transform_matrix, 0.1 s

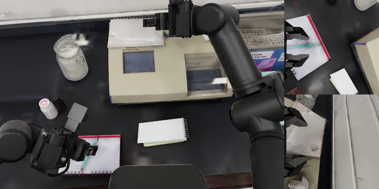R 709 -14 249, 67 39 -64, 31 -92 -23, 83. L 306 213 81, 38 -20 -90, -42 -91 2, 42. Camera 5 7 859, 54 3 -84, 2 -100 -3
right matrix: 0.679 0.310 0.666 0.709 0.042 -0.922 0.386 -0.014 0.733 -0.234 -0.639 0.249; gripper: 0.083
left matrix: 0.821 -0.423 0.382 0.306 -0.373 -0.906 -0.201 0.213 0.432 0.022 -0.902 0.081; gripper: 0.042

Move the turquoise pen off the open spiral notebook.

right matrix: 0.678 0.311 0.666 0.709 0.042 -0.921 0.387 -0.014 0.734 -0.235 -0.638 0.249; gripper: 0.081
left matrix: 0.830 -0.401 0.387 0.303 -0.353 -0.916 -0.192 0.219 0.431 0.022 -0.902 0.079
